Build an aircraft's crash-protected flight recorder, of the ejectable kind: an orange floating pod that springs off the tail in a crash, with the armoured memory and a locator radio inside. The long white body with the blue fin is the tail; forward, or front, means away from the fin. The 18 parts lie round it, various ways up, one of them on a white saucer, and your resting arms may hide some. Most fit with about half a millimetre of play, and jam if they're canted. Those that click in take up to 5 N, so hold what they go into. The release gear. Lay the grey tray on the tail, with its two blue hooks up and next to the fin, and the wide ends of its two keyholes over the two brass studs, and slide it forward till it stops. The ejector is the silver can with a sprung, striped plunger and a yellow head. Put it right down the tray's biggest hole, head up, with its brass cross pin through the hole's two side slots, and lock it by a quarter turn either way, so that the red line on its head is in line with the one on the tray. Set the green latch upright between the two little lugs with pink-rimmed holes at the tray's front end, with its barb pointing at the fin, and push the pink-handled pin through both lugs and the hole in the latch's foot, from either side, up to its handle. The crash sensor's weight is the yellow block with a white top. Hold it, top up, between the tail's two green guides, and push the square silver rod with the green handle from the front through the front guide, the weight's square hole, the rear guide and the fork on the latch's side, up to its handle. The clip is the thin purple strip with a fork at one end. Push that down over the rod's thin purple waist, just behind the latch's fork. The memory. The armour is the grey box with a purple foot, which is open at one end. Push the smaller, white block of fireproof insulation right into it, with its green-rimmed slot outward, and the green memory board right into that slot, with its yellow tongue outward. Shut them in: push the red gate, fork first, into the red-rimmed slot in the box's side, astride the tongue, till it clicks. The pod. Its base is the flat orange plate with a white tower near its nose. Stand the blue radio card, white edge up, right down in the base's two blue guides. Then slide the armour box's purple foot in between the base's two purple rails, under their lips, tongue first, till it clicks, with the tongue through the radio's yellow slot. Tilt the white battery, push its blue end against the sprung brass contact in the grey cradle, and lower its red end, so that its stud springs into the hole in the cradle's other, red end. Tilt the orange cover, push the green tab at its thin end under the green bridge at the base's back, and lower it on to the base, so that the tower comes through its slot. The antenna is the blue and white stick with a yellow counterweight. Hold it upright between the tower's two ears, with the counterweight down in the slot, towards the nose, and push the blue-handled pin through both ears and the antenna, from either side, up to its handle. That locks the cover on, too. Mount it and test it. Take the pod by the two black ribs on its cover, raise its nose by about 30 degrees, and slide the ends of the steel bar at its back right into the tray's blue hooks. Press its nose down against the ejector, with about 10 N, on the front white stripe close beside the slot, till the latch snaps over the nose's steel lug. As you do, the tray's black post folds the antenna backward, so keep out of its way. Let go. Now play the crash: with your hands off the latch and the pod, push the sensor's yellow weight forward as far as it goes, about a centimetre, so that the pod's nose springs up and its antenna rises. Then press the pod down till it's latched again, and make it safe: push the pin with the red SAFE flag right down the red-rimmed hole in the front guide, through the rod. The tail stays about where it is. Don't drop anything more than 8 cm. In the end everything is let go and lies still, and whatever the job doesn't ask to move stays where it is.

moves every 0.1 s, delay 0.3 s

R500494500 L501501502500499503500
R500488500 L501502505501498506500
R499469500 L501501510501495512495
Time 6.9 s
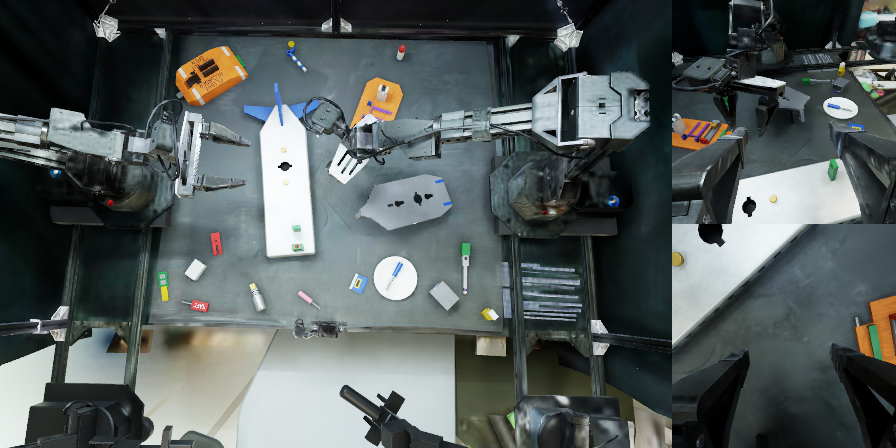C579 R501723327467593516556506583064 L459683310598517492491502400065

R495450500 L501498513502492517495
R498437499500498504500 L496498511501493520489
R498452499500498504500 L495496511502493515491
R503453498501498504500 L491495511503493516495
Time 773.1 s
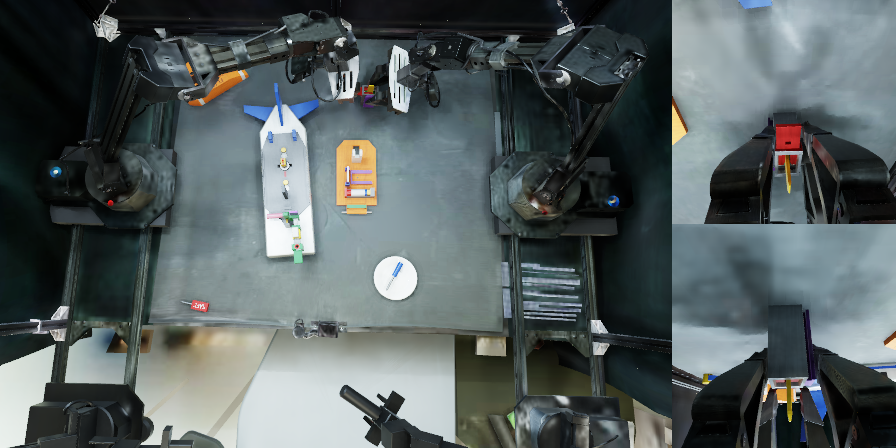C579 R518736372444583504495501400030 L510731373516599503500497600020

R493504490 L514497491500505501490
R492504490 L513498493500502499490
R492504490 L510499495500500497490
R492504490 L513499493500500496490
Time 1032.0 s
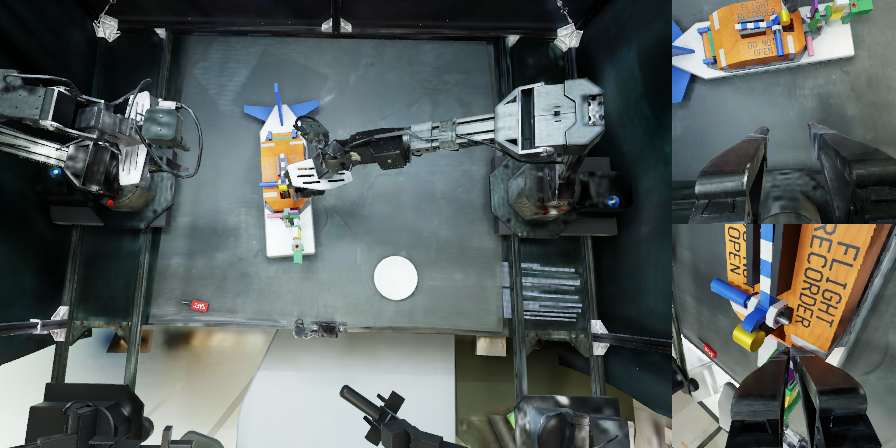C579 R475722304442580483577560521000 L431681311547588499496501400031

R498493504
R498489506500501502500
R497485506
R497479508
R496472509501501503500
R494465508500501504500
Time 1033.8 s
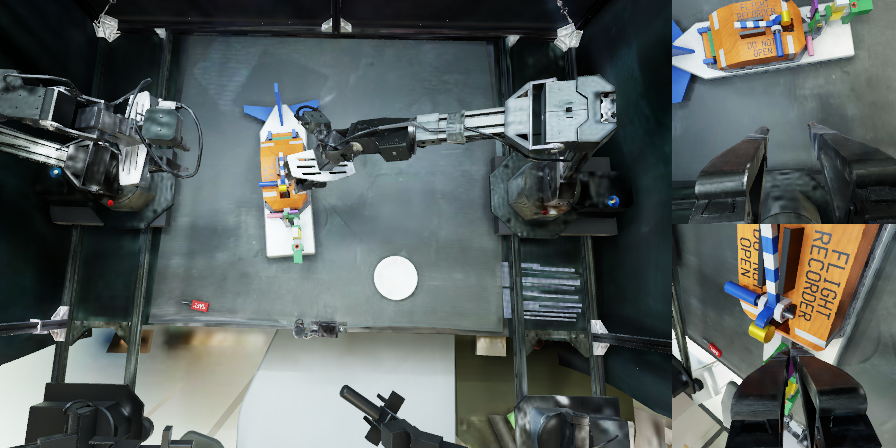C579 R477716307444581483579558520000 L431681311547588499496501400031

R492477501501500506500
R492477500501500506500
R492477500500500506500
R492477500500500506500
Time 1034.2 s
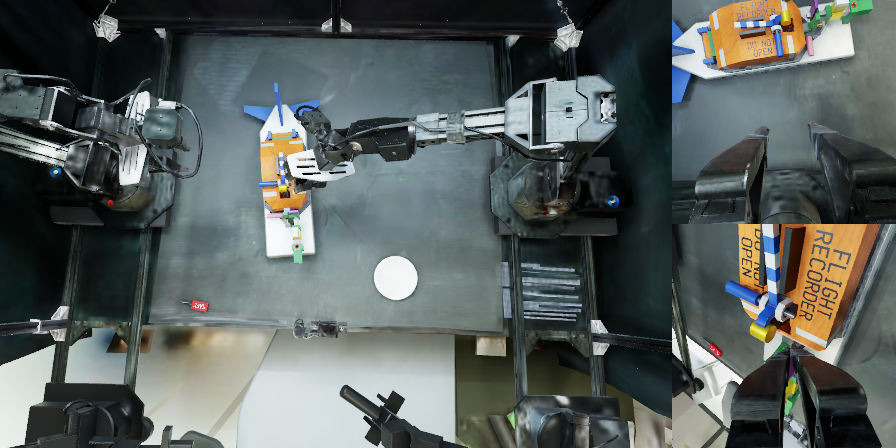C579 R477715307444581483579558520000 L431681311547588499496501400031

R492478500500501505500
R492477500500500505500
R493478500500500505500
R492478500500500506500
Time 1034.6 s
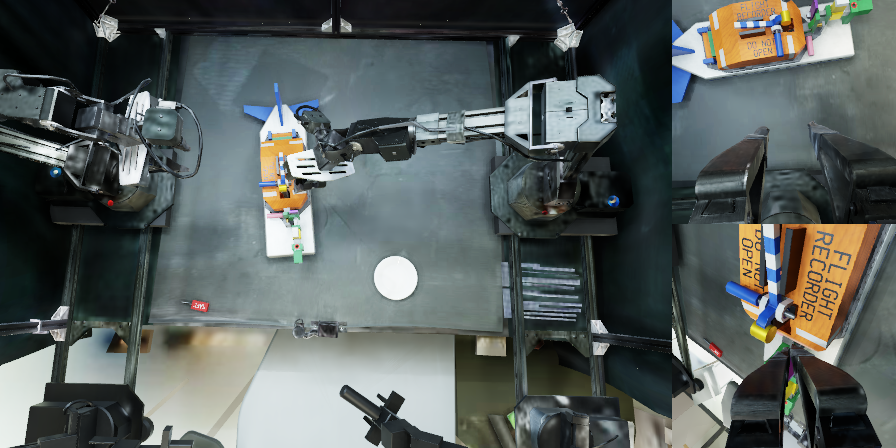C579 R477715307444581483579558520000 L431681311547588499496501400031

R492478500500500506500
R492478500500500506500
R493478500500500506500
R493478500500500505500
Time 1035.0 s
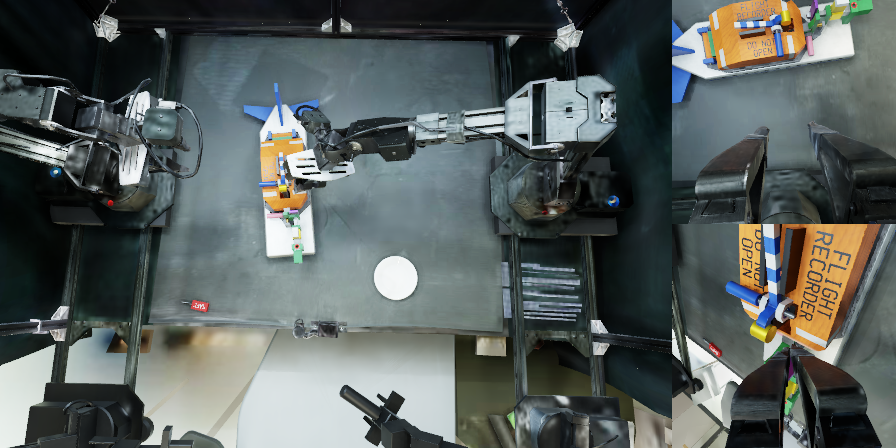C579 R477715307445582483579558520000 L431681311547588499496501400031

R493479501501500505500
R493478501500500505500
R492478500500501506500
R493478500500501506500
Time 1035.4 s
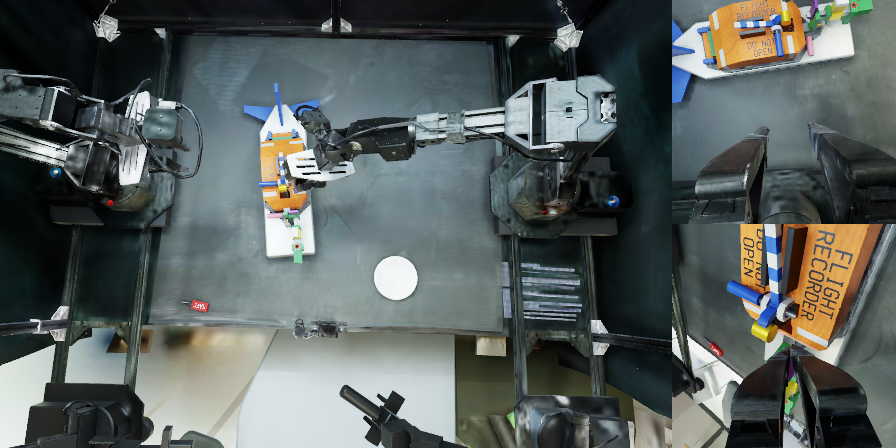C579 R477715307444581483579558520000 L431681311547588499496501400031

R495474501501500506500 L500503497501504501500
R499471500502499505500 L500504494502508502500
R516464503506494505500 L499510486504518506500
R533461506511489504500 L498514478506527510500
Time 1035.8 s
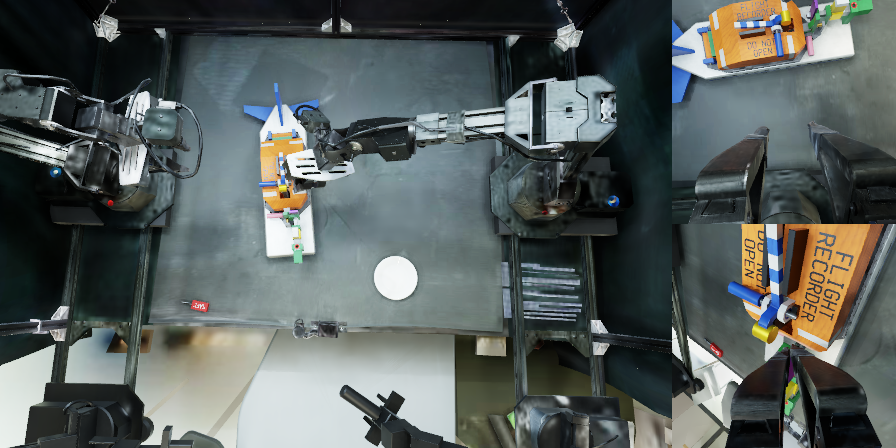C579 R477715307444581484579558520000 L431681311547588499495501400031

R551460508516484504500 L497518474507533512500
R561463509519481504500 L497518472507536512500
R566466508520479503500 L497517472506536511500
R568468506519478502500 L497516472505536511500
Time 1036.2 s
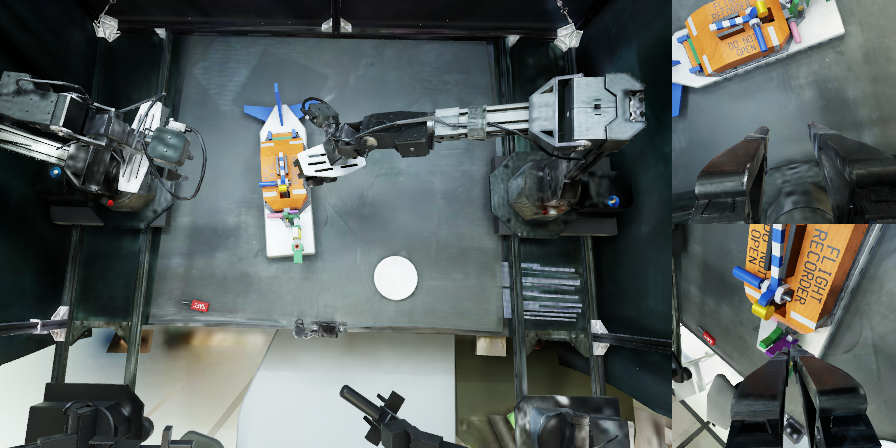C579 R485708308445582486575557533000 L431685307539592494472506404031

R568470504519477502500 L496516473504536511500
R568471502519477502500 L497516473503536511500
R568473500519477501500 L497516473502536511500
R569475499519476500500 L496516473501537511500
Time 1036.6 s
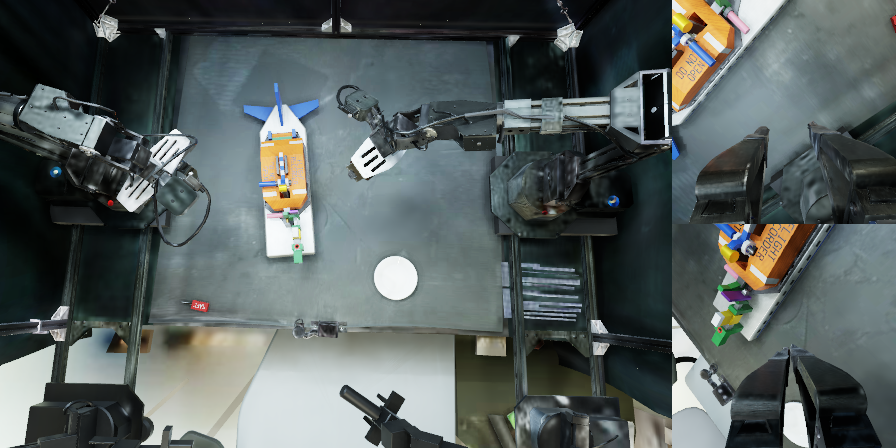C579 R509698311447584491561545565000 L429692299522597489432507427031

R569476497519475500500 L496516473499537511504
R569478495519474499500 L496516472498536511500
R564481493518475499500 L497515472497536511500
R559483492517476498500 L496516472496536512500
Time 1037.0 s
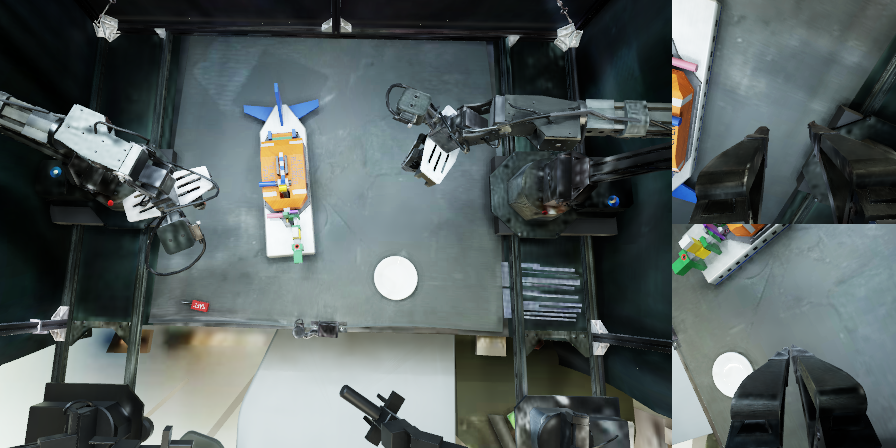C579 R534689312450586496538526589000 L428699290502599488406498466031

R540489494511482498500 L496516471495536512500
R523494495506489499500 L496515471494536512500
R508498498502495499500 L495515470492535513500
R501499497 L495515470491534513500
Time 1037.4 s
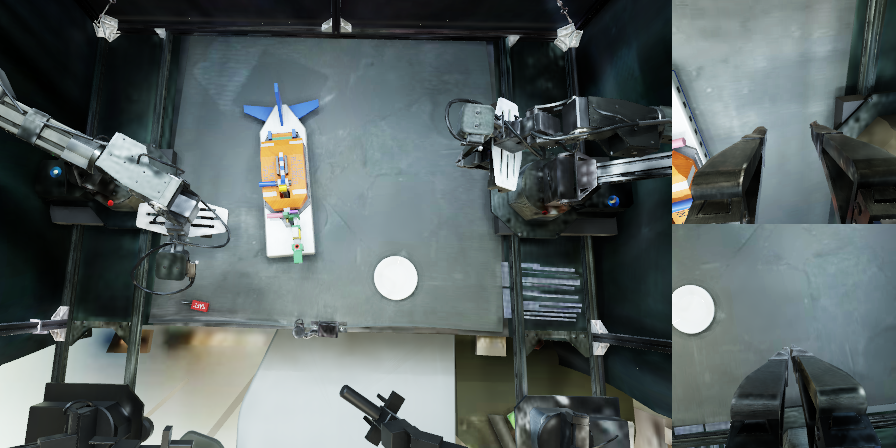C579 R557682310451587501510505599000 L427706282482598490402483511034

R498500497 L495515469490534514500
R498500497 L495515469489534514500
R497500497 L495514469487534515500
R497500497 L494514469486533515500
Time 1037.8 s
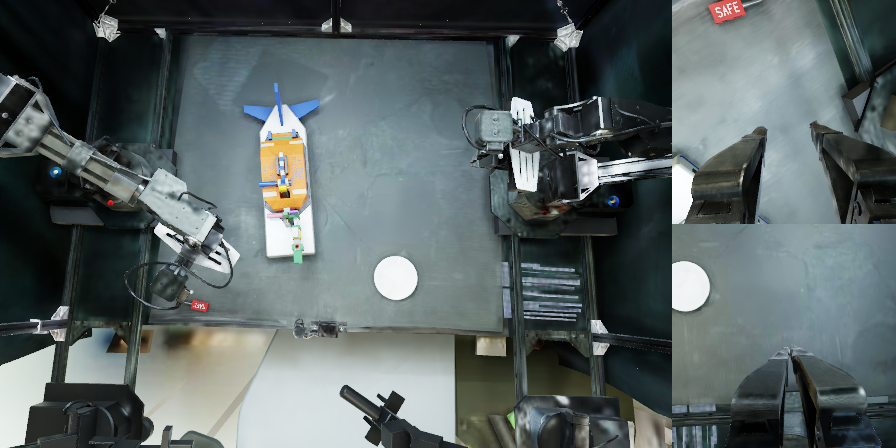C579 R561681310452588501504501600000 L427713273463593494420471553034

R497500497 L494514468484531516500
R497500497 L494513467483531516500
R497500497 L494512467482530516500
R497500497 L493511467481530517500
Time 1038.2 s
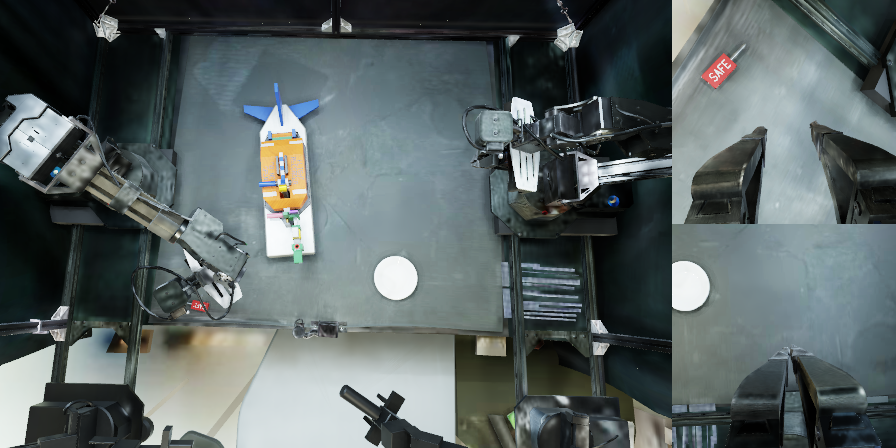C579 R561681310452588501504500600000 L427721263445584501456470584034

R497500497 L493510469481527516500
R497500497 L494508472482524516500
R497500497 L495502480487516511500
R497500497 L495497487492510507500
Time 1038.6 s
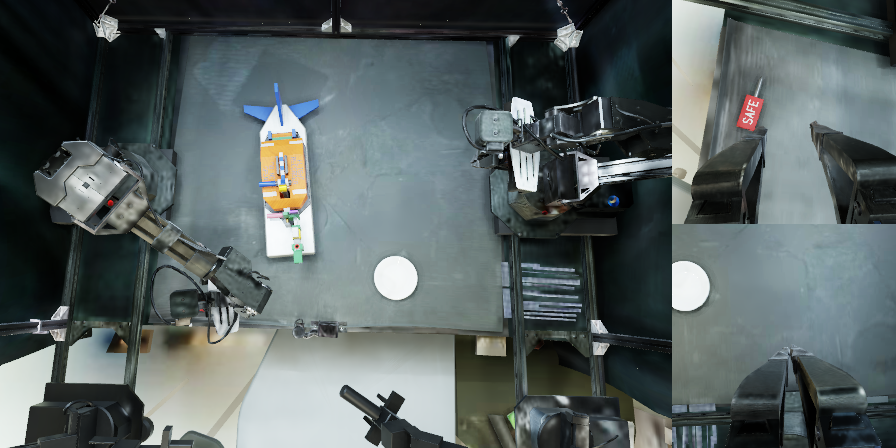C579 R561681310452588501504500600000 L426729253431572508496485599034

R498499498 L496492492495505503500
R498499498 L496491495497502501500
R498499499 L497490496
R498499499 L497490496
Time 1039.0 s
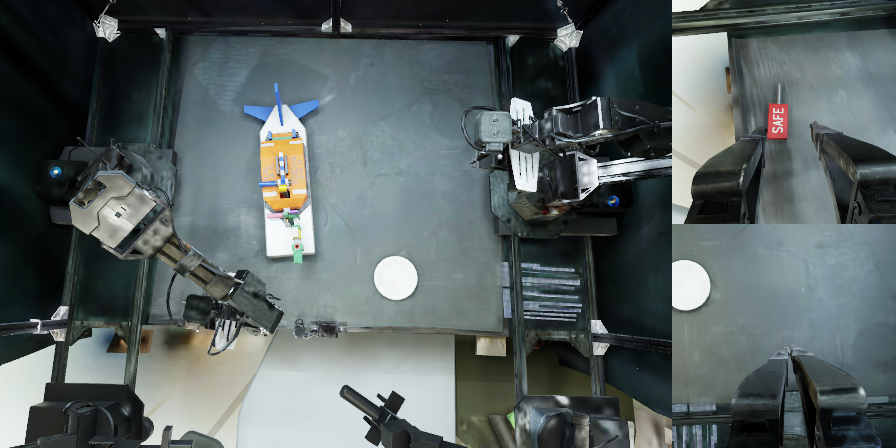C579 R561682310452588501503501600000 L425733247424564513515498599034

R498499499 L497490496
R498499499 L497490496
R498499499 L497490497
R498498499 L498491498
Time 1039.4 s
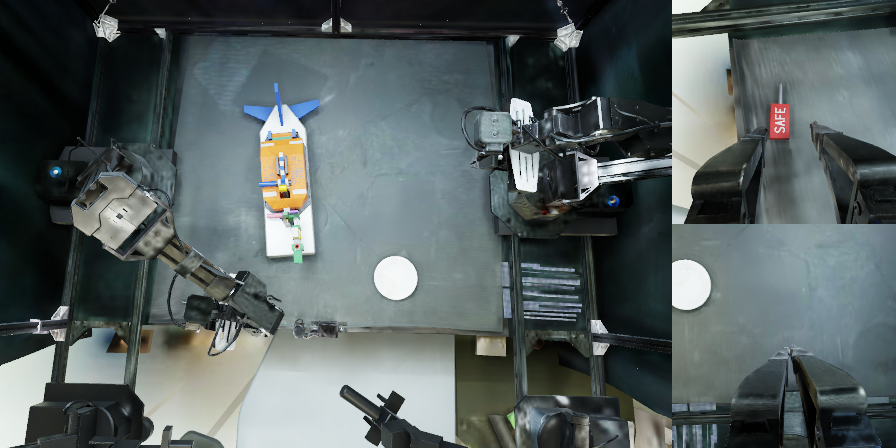C579 R561682309452588501503501600000 L425733247424564513515499599034

R498498499 L499492498
R498498499 L500493498
R498498499 L499496499
R498498499 L499498500
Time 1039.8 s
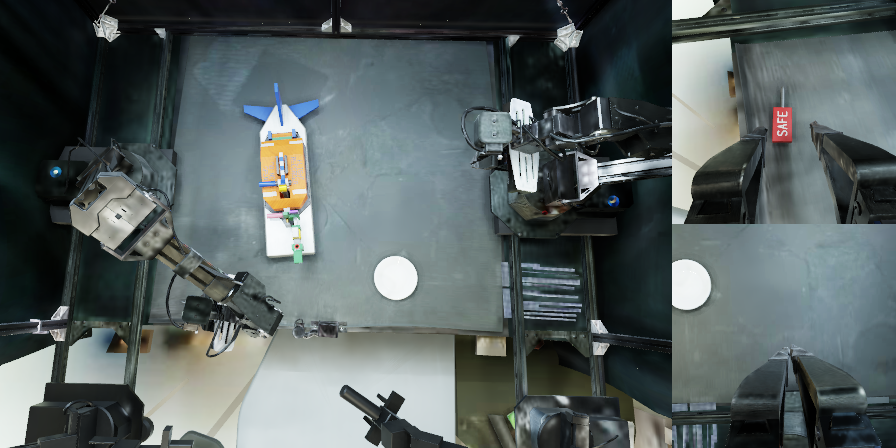C579 R561682309453588501503501600000 L424732246423563513516499599034

R498499499
R498498499
R498498499
R498498499
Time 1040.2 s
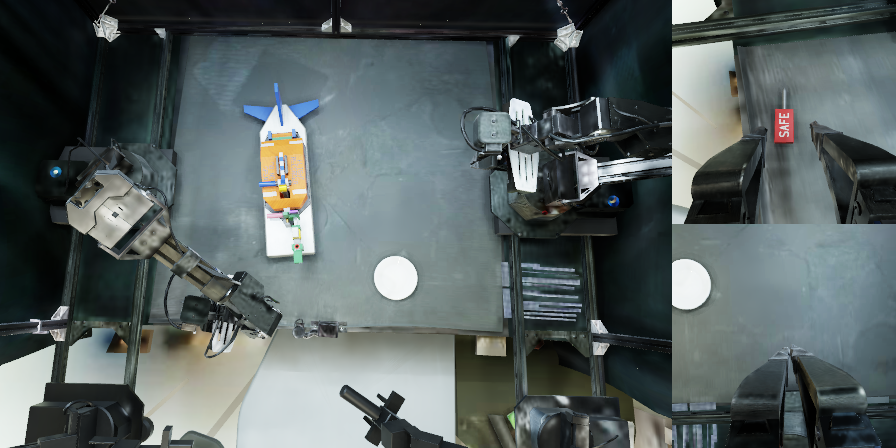C579 R561682309453588501503501600000 L424731246424564512516500599034

R498498499
R499498500
R499498500
R499498500
R499498500
R499498500
R499498500
R499498500
R499498500
R499498500 L498503500500501500500
R499498500 L496506500
R499498500 L492512499500503500500
L491516500500503500500
L490518501
L493515501
L494514502
L494514502
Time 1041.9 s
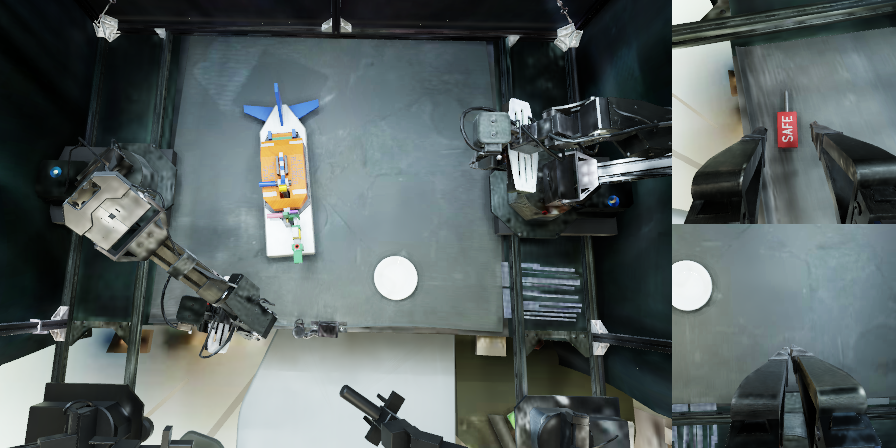C579 R561681309452588500503501600000 L422733245425565513519502598034

L493514502
L493513502501501502500
L493513502
L495511502
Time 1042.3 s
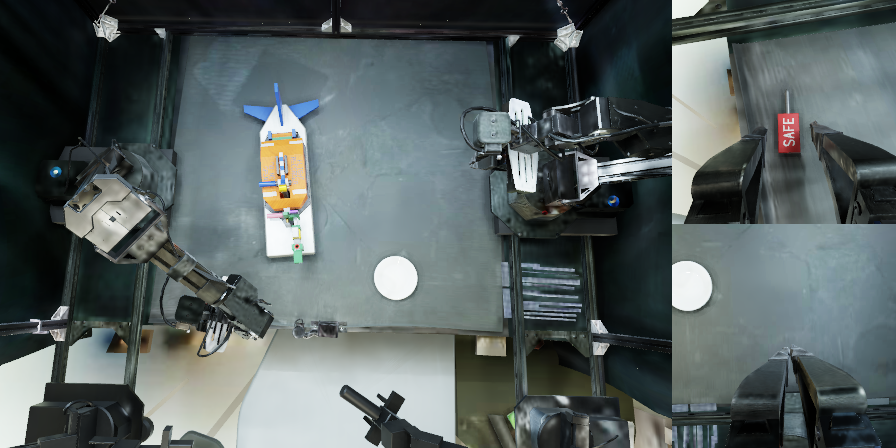C579 R561681309452588500503501600000 L421736246425565514519502598034

L496510502
L495510502
L496508502
L496507501
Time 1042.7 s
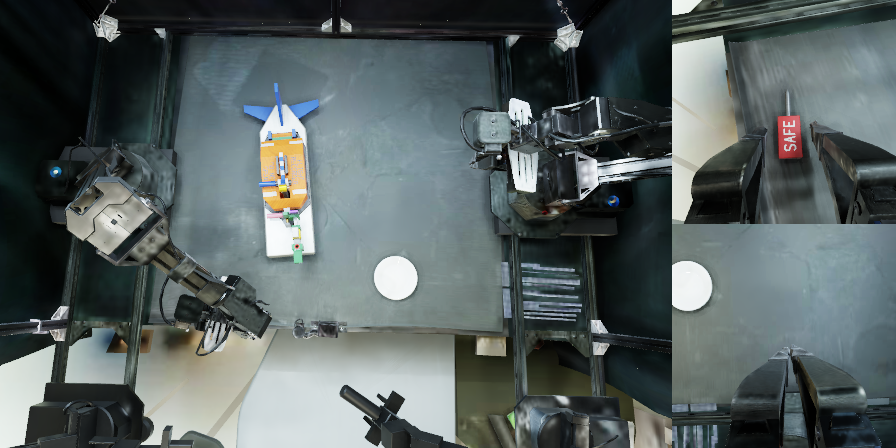C579 R561681309452588500503501600000 L419739246425565514520502598034

L497506502
L497506501
L497506501
L497506501
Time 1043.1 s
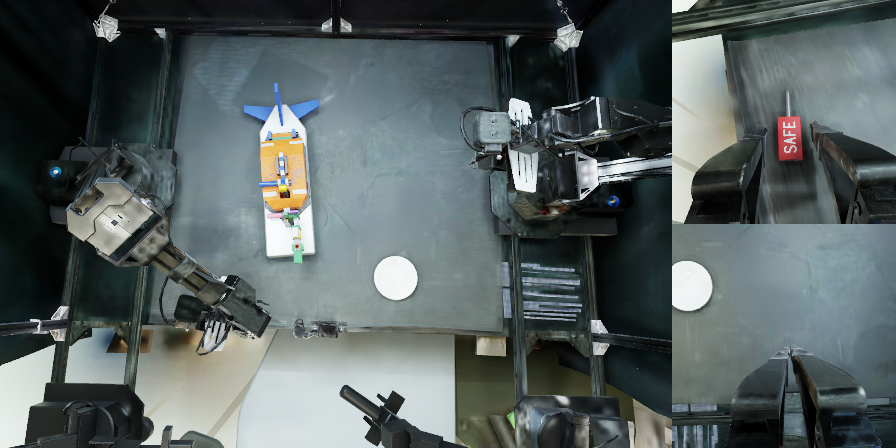C579 R561681309452588500503501600000 L419739246425565514520502598034

L497505502
L498505502
L498505501
L498505501
L498505501
L498505501
L498505501
L499504501
L499503501
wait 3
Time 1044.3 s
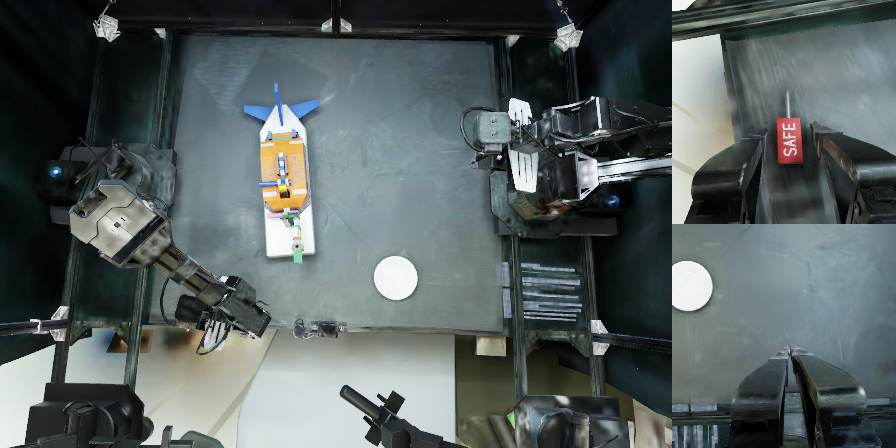C579 R561681309452588500503501600000 L418741246424564515520501598034

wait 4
L500499500500500500466
L500499500500500500466
L500499500500500500480
L500500500500500500481
L500499500500500500481
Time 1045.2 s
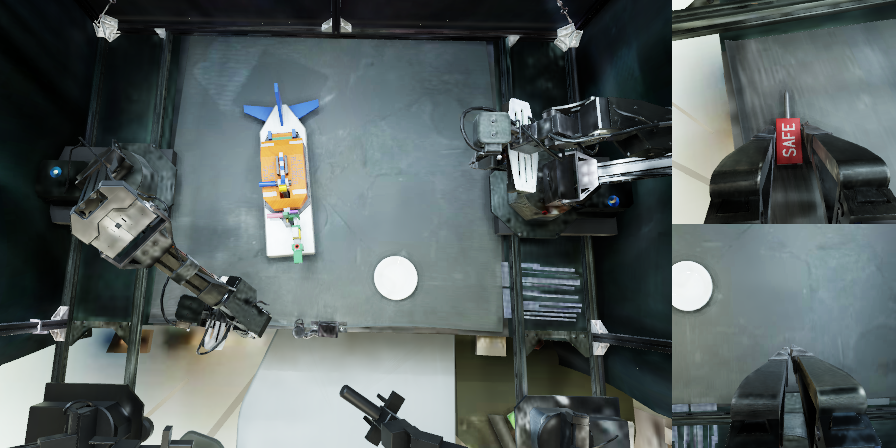C579 R561681309452588500503501600000 L418741246424564515520501598020

L500499500500500500481
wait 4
L500497500
L500494500
L503484502502500497490
L507474503503499495490
L519469508509497487490
L529470514513495480490
L538472517516493474490
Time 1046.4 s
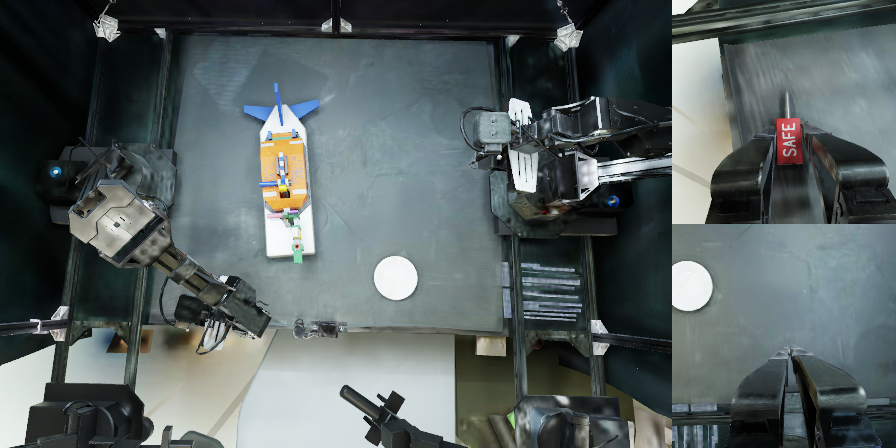C579 R561681309452588500503501600000 L418739247425564516520499598019

L542474519517491471490
L544475520516489469490
L545476521515488468490
L546476520512487468490
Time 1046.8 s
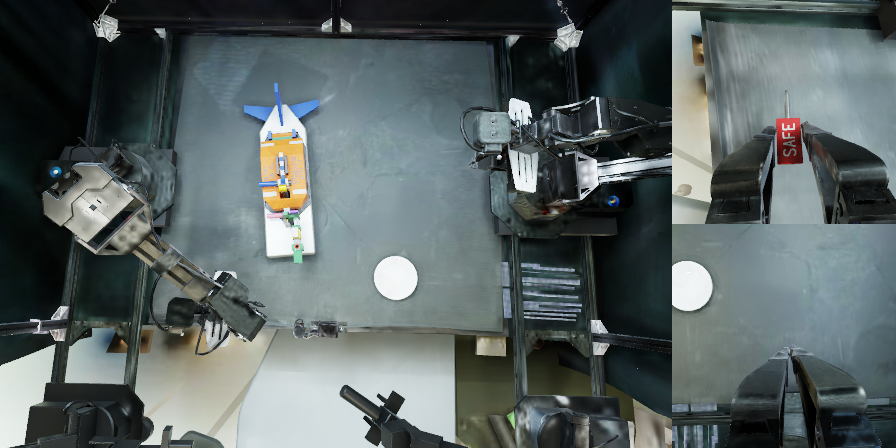C579 R561681309452588500503501600000 L427730252439575525511477597019

L546476520511487467490
L547475521509486466490
L546475521508485466490
L546475522506485466490
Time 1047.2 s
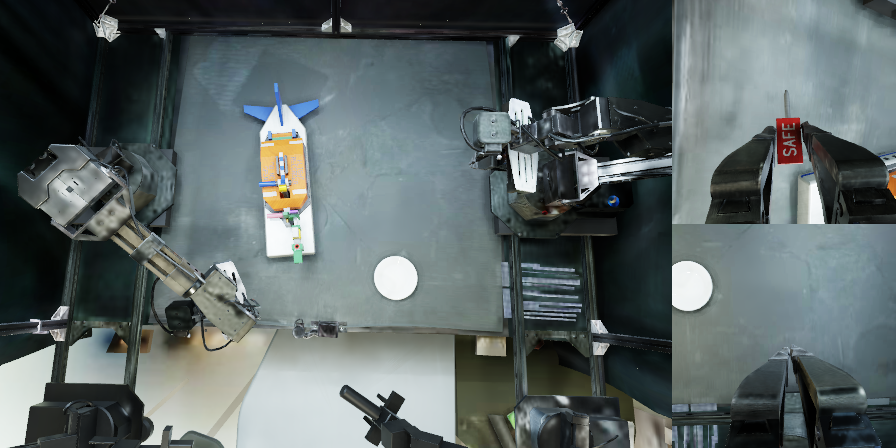C579 R561681309452588500503501600000 L439724259462586533489460591019

L545476524505485466490
L546475525503486466490
L546475526501486465490
L544476525500488466490
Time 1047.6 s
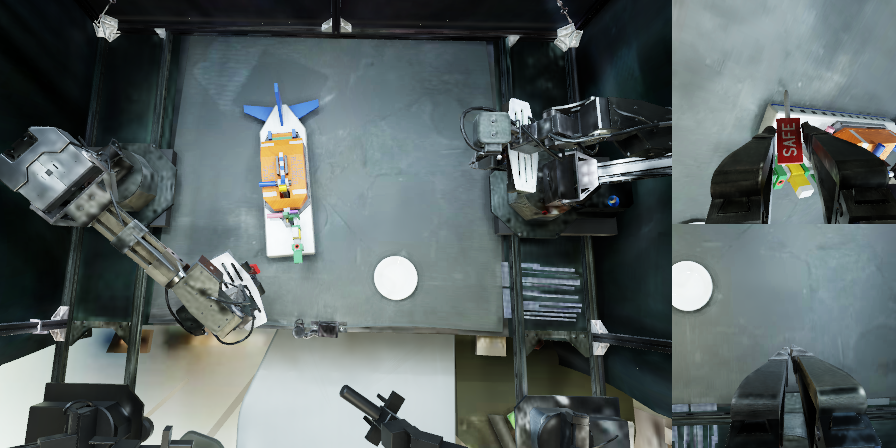C579 R561681309452588500503501600000 L455716265495592539453463580019

L543478524499489468490
L532488518499493477490
L522498514499496484490
L513502509499498491490
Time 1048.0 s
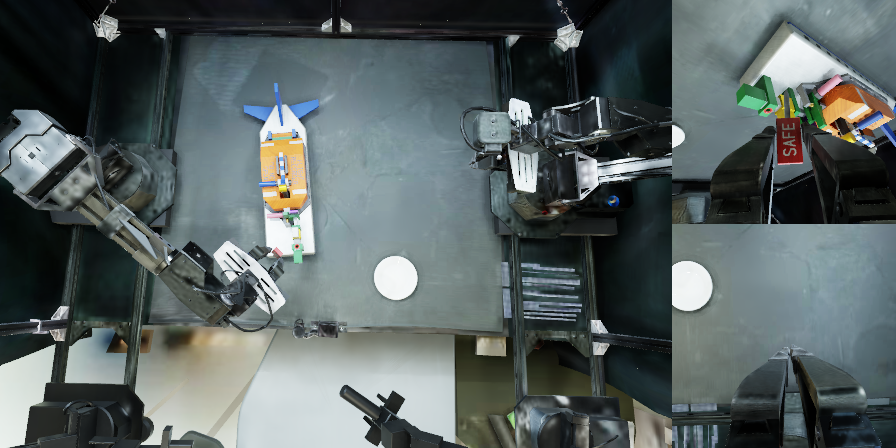C579 R561681309452588500503501600000 L469709273524588542430486570019

L508502506499499495490
L506499504499499497490
L506497504
L506496505
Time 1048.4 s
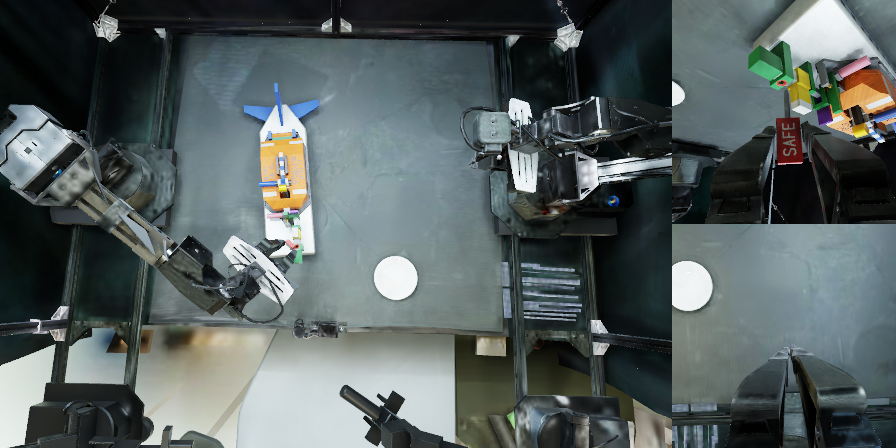C579 R561681309452588500503501600000 L475709276536583542425498567019

L506496505
L506496504
L506496504
L505496503
L505496503
L505498504501499497490
L506500504502499496490
L505504504503499496490
L504506502504500495490
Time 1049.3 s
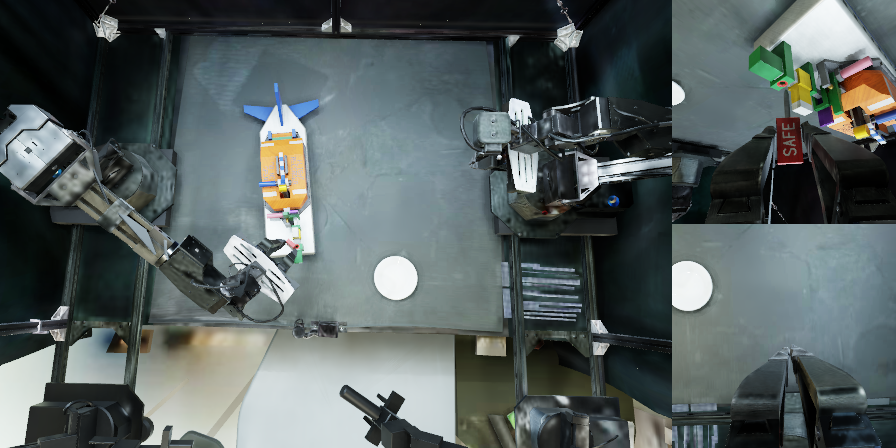C579 R561681309452588500503501600000 L475710276536583542425499566019

L504508502504500495490
L504506500503501497490
L504505499502501497490
L504503499502501497490
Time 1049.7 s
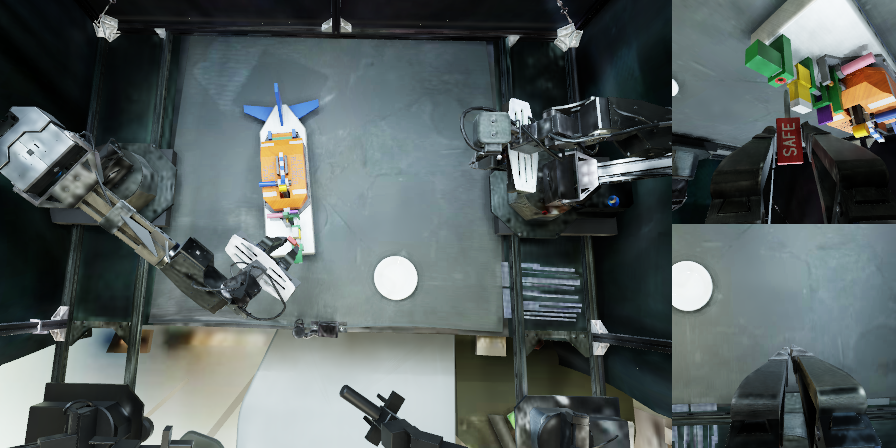C579 R561681309452588500503501600000 L476711277539580546424500565019

L503503499
L503502499
L503501500
L503501499
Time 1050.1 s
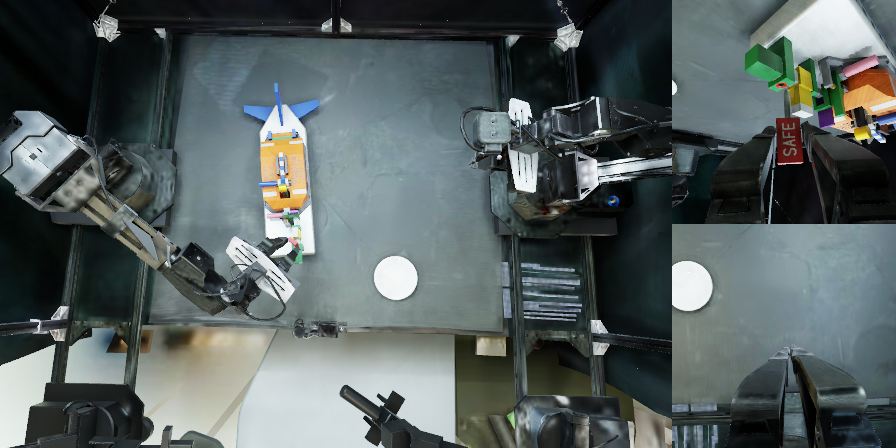C579 R561681309452588500503501600000 L476712277540578548424499565019

L503501499
L503501499
L503500499
L503501499
L503500500
L502500500
L502500499
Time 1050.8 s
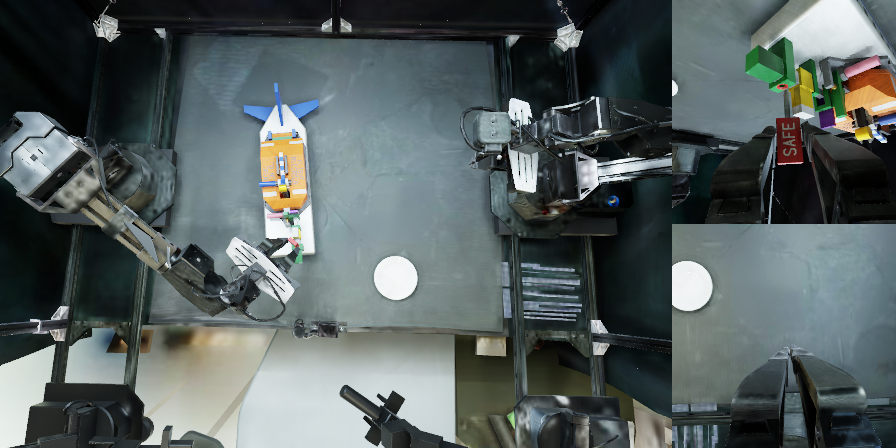C579 R561681309452588500503501600000 L476712277541578548424499566019

L503500499
L503499499
L503499499
L503499499
L502499499
L502499499
L502499499
L502499499
L502499499
L502499499
L502499499
L502499499
L502499499
L502499499
L502499499
L502499499
L502499499
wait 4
L500502500
L500503500
L500505500
L500505500
L499506500
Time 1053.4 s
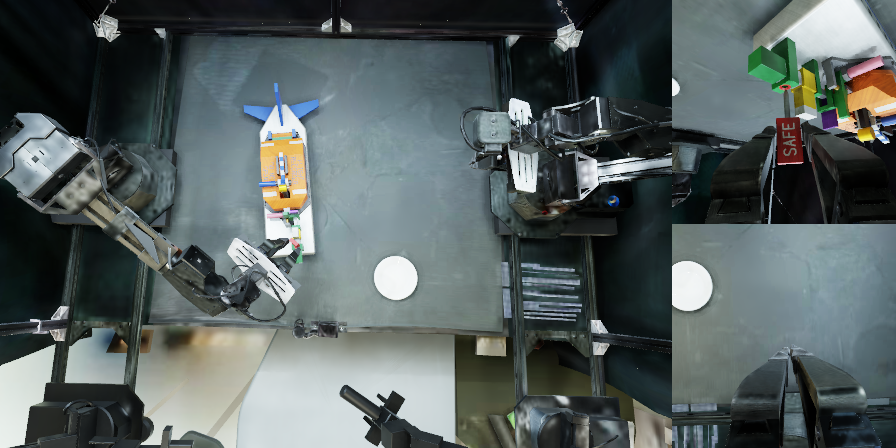C579 R561681309452588500503501600000 L477713277542577548425500566019

L499506501
L497509501
L495512502502501502490
L493515503502500503490
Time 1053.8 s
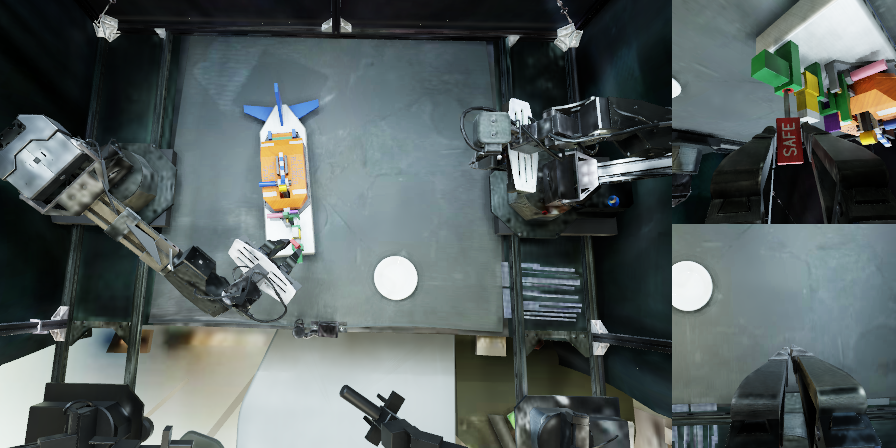C579 R561681309452588500503501600000 L477714277542577548425501566019

L494513502
L494510502
L495510501
L495510502
